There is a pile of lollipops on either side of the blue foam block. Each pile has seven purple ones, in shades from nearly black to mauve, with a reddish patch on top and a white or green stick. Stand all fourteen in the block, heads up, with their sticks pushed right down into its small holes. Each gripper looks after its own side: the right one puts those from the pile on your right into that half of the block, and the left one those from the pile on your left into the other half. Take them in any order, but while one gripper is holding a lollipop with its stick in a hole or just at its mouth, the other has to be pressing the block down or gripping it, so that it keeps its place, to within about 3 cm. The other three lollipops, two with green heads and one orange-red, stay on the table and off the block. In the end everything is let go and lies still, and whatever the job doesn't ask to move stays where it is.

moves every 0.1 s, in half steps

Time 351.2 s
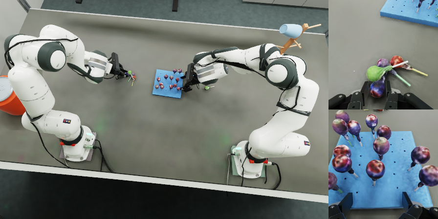C570 R527800406434574512516499599084e622668352 L434802426563576512519499402034e378652361

R505538493 L500502504
R505538493
R505538493 L496500500
R505538493 L496500500
R505538493 L496500500
R505538493 L496500500
R505538493 L496500500
R505538493 L496500500
R505538493
R505538493
R505538493
R505538493
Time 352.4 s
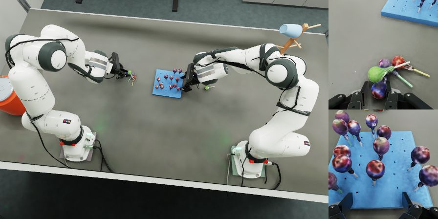C570 R527800406434574512516499599084e622668352 L434802427563576512519500402034e378653361

R505538493 L498500498500500500465
R505538493 L498500498500500500465
R505538493 L498500498500500500468
R505538493 L498496496500500500475
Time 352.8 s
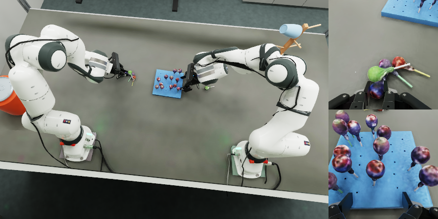C570 R527800406434574512516499599084e622668352 L434802427563576512519500402025e378653361

R505538493 L498496496500500500475
R505538493 L498496496500502500475
R505538493 L498496496
R505538493 L498496496
R505538493 L498496496
R505538493 L498496496
R505538493 L498496496
R505538493 L498496496
R505538493 L498496496
R505538493 L498496496
R505538493 L499496494
R505538493 L499496494
R505538493 L499496494
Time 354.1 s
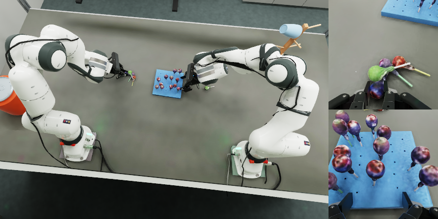C570 R527800406434574512516499599084e622668352 L434802427563576512519500402025e378653361

R505538493 L499496494
R505538493 L499496494
R505538493 L499496494
R505538493 L501496494
R505538493 L501496494
R505538493 L502496496
R505538493 L502496496
R505538493 L502496496
R505538493 L502496496
R505538493 L502496496
R505538493 L502496498
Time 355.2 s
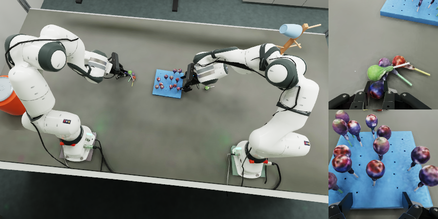C570 R527800406434574512516499599084e622668352 L434802427563577512518500402025e378653361

R505538493 L502496498
R505538493 L502496500
R505538493 L504496502
R505538493 L504496502
R505538493 L504496502
R505538493 L504496502
R505538493 L504496502
R505538493 L491492507
R505538493 L477488512
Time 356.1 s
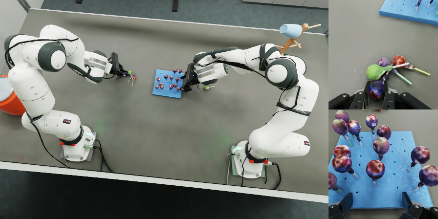C570 R527800406434574512516499599084e622668352 L433802426563577511518500402025e378652361

R505538493 L463484517
R505538493 L454482522
R505538493 L452472523
R505538493 L452464521
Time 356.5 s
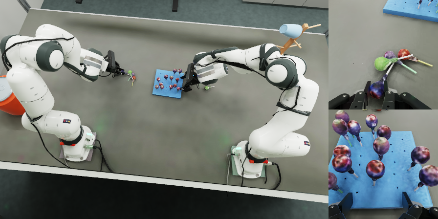C570 R527800406434574512516499599084e622668352 L427800429563577511517501401025e376651359

R505538493 L461442518
R505538493 L471424513
R505538493 L483436508
R505538493 L490456503
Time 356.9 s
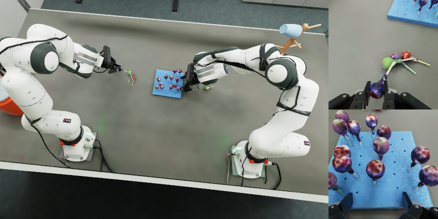C570 R527800406434574512516499599084e622668352 L423791431563576511517501401025e374647354

R505538493 L494480499
R505538493 L496498498
R505538493 L496504502
R505538493 L499502506
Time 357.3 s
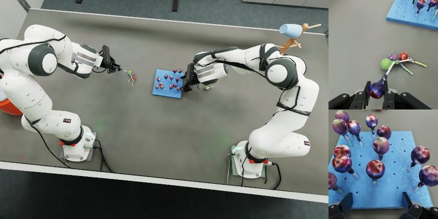C570 R527800406434574512516499599084e622668352 L422790430563577512518500402025e373646351

R505538493 L499502508
R505538493 L499502508
R505538493 L499502508
R505538493 L499502508
R505538493 L499502508
R505538493 L499502508
R505538493 L501502508
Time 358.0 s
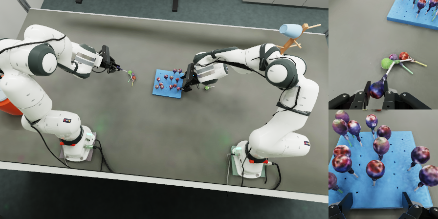C570 R527800406434574512516499599084e622668352 L422790430563577512518500402025e373646351

R505538493 L503502508
R505538493 L503502508
R505538493 L505502506
R505538493 L505502506
R505538493 L505502506
R505538493 L505502506
R505538493 L505502506
R505538493 L505502506
R505538493 L503502506
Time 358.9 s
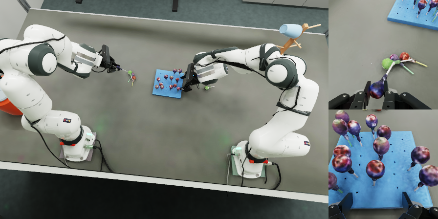C570 R527800406434574512516499599084e622668352 L422789431563576512518500402025e373646351

R505538493 L502504504
R505538493 L500504502
R505538493 L500506502
R505538493 L500506502
R505538493 L522496500480482500490
R505538493 L546488500460464498490
